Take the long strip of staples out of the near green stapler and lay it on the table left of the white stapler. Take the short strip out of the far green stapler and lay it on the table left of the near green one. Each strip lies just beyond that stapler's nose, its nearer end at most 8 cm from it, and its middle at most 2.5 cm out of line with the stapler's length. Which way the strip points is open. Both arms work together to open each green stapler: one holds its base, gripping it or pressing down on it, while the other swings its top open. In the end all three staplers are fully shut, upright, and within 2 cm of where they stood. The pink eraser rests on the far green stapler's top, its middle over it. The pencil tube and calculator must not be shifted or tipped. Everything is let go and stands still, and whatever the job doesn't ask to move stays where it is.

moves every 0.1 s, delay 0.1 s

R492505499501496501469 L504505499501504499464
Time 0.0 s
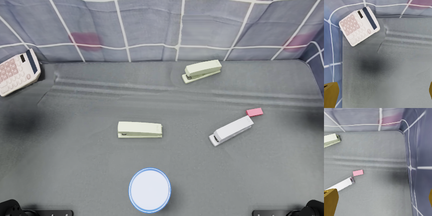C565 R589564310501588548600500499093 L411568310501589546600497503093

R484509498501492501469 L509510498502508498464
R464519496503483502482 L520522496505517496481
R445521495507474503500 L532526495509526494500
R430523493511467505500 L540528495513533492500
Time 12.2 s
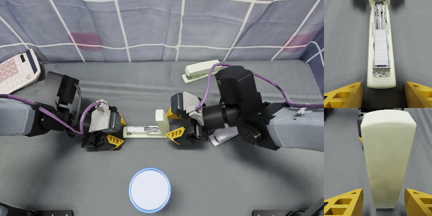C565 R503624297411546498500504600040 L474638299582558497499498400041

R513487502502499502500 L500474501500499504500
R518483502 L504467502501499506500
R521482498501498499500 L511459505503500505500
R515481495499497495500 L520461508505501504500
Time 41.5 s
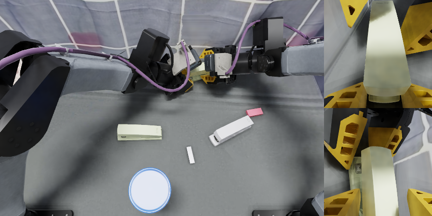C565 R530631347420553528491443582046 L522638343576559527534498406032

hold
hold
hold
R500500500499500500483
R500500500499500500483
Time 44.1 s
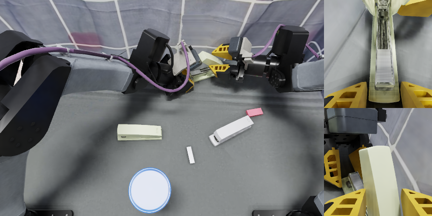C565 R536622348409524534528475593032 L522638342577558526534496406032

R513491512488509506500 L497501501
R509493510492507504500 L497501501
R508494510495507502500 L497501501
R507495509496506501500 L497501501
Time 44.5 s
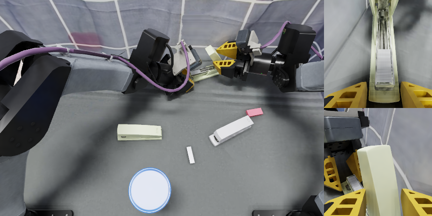C565 R538621348409523535532483593032 L522638342577558526534496406032

R506495509498506501500 L497501501
R506495509498505501500 L497501501
R506495509498505500500 L497501501
R505495508499505500500 L497501501
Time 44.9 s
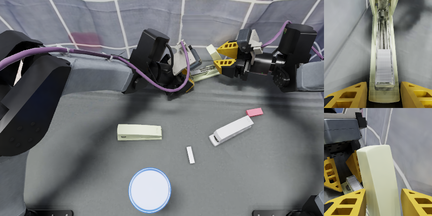C565 R538621348409522536533486593032 L523638342577558526534495406032

R504496508500504500500 L497501501
R503496507501504499500 L497501501
R502496506502503499500 L497502501502501502500
R502497505502502499500 L497502501502501502500
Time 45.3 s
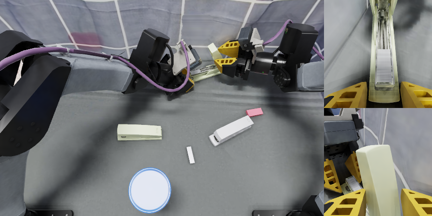C565 R538620349410522536535489593032 L523638342577558526535495406032

R502497505503502498500 L497502501503501502500
R502497504503502498500 L497501501503501502500
R501497504503501498500 L497502501503501502500
R501497503503501499500 L497502500503501502500
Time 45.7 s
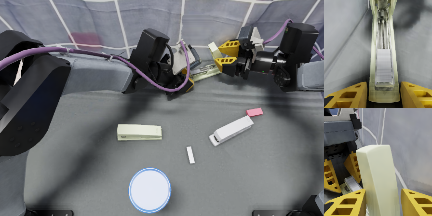C565 R539620349410522537536489593032 L522638342577558526536495407032

R501498502503501499500 L497502500503502502500
L498502499502502502500
L498501499502502502500
L498502499502502502500
L498501499502502502500
L498502498502503502500
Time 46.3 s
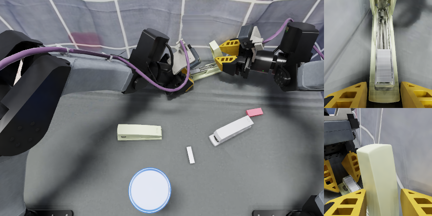C565 R539620350411523539537488592031 L522638343577558527537495407032

L498501498502503502500
R500499499 L498502498502503502500
R499499498 L499502498502503502500
R500499498 L499502498502503502500
R500499498500499500514 L499501498502503502514
R499499498500499500512 L499501498502503502509
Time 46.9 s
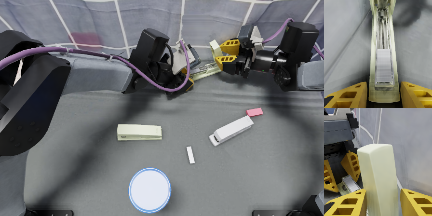C565 R539620351411523540538487592033 L522638343577558527536496407033

R499499497500498500507 L498501498501502502505
R498499495499497501500 L498501499
R498499495499497501500 L499501498
R498500495498497502500 L499501498
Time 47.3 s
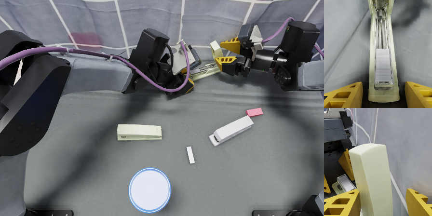C565 R540620352412524541539485591043 L522638343577558527535497406041

R498500495498497502500 L499501498
R504496492498498502500 L498498498
R511492490 L498494498
R519487493493507498500 L498485498499501503500
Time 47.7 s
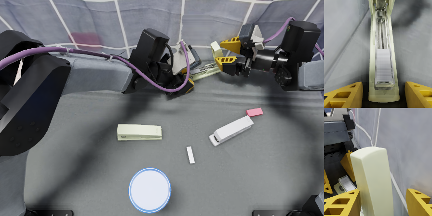C565 R540619351411523540538484591043 L522638343577558527535497406041

R523486496488515496500 L497476498499501504500
R519491500483522494500 L499467499497501507500
R515501504479527493500 L502458500498501507500
R511513506474530493500 L510457503499501508500
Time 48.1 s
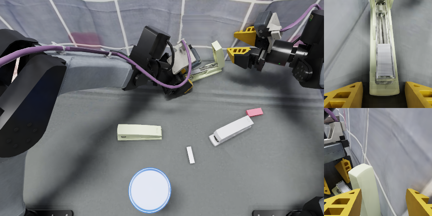C565 R546608351418526551548484586043 L520638342572564525536495407041

R508520505472532493500 L517456506501502507500
R502521503473530493500 L521460508503503503500
R502521501476529494500 L526464511506504498500
R505520501480524495500 L522473510507504495500
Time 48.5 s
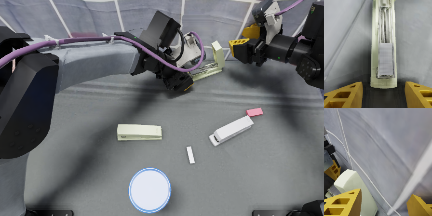C565 R547607353435541564568494573043 L520636342562576520539493408041

R507517502484520496500 L520475511508504494500
R506514502489514497500 L522468513510504491500
R504509502493509498500 L523465514511504490500
R501504503496506499500 L523465514511504490500
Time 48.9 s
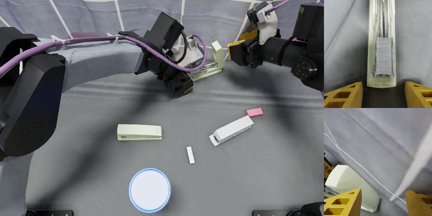C565 R549611352448552567579500561043 L519638341559579518539492408041

R500502502497504500500 L523465514511504490500
R499500502498503500500 L523465514511504490500
R498499502 L523465514511504490500
R498498503 L522465514511504490500
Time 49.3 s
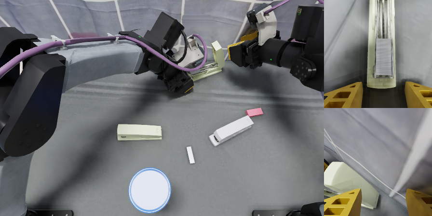C565 R549612352450554567581501559043 L520637341559578519539493408041

R499497503 L519469513510503491500
R499497503 L514476510508503492500
R500500501 L509482507505502494500
L506485504503502495500
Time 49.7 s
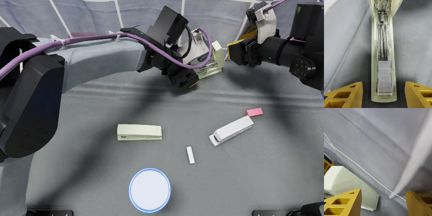C565 R549611352450554568581501558043 L523633344563575522537497407041

L504488503502501497500
L502491502
L500493501
L500495500
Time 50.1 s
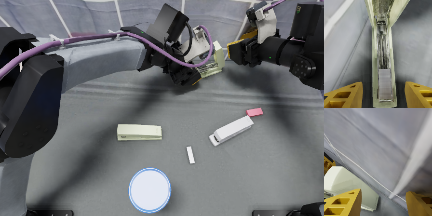C565 R549611352450554568581501558043 L525631344565572522535497407041

L499495500
L499495500
L499495500
L499495500
L499496500
L499496500
L499497500
hold
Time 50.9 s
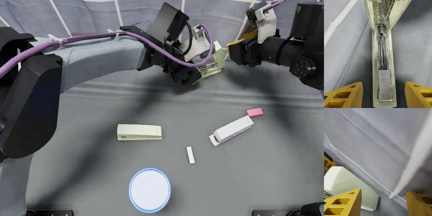C565 R549611352450554568581501558043 L525630345566572523535497406041

hold
L499502499
L499502500
R500501500500500500466 L500503499500499500474
